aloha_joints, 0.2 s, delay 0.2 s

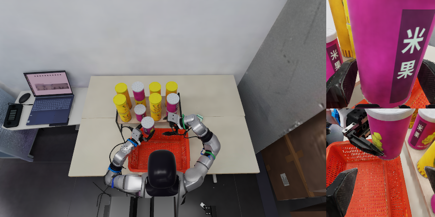R joints -84 -55 27 -6 55 66 59, 287 -14 266, 8 82 -56, 100 -10 -1, 82. L joints -19 44 9 -45 -64 44 -5, 302 73 227, 74 -68 -1, -68 -74 -1, 67. Camera -129 11 1174, 50 -2 -86, -3 -100 1
[-0.325, 0.766, 0.158, -0.781, -1.109, 0.768, -0.086, 0.82, -1.461, -0.968, 0.480, -0.111, 0.966, 1.151, 1.027, 1.00]

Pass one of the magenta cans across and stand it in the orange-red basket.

[-0.285, 0.744, 0.098, -0.743, -1.017, 0.694, -0.208, 0.65, -1.516, -0.915, 0.522, -0.072, 0.943, 1.155, 1.033, 1.00]
